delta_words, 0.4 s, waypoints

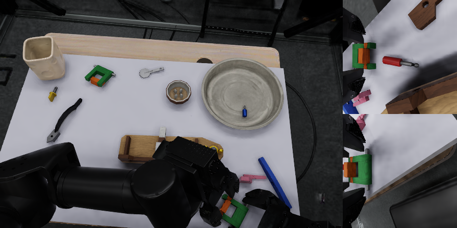R 161 727 53, -42 87 27, -54 0 -84, 70. L 133 708 71, 38 89 -26, 55 1 83, 50. Camera 759, 0 91 41, 100 0 0

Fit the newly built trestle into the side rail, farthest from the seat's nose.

R right 0 close 1 L right 2 down 17 near 2 tipnear 1 tipright 1 open 22
